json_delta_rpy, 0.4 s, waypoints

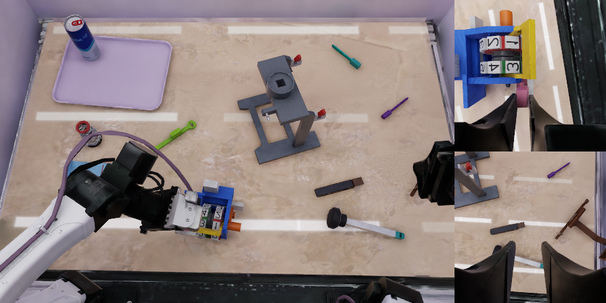R 228 -335 287, 82 6 -56, 8 -100 0, 31. L 157 102 114, -13 -70 -70, -99 16 2, 12. Camera 1 -10 907, 37 3 -93, 2 -100 -2

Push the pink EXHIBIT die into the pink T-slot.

{"right": {"rotation": {"roll": -0.1, "pitch": 0.0, "yaw": 0.0}, "grip": 0.38}, "left": {"position": {"x": 0.0, "y": -0.2, "z": -17.3}, "rotation": {"roll": 0.1, "pitch": 0.0, "yaw": -0.2}, "grip": 0.00}}
